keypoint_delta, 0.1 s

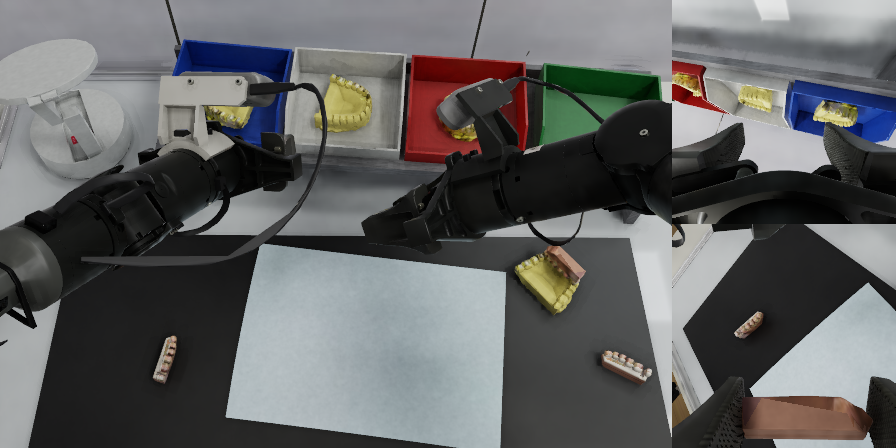R 43 550 307, -78 62 12, 54 55 64, 51. L -94 588 415, 34 60 72, -94 26 23, 75. Camera 770, -1 88 48, 100 1 0

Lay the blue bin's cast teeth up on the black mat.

R492490501522531488488484506 L493496538460502495469527510
